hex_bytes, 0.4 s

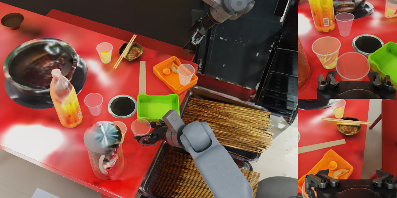R 157 1006 1107, -54 83 14, 25 0 97, 102. L -21 1105 726, -58 65 49, 64 0 77, 70. Camera 1154, 0 78 62, 100 -1 0

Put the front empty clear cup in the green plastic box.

80080080080080080000E8098037FB7FD8087EE66A
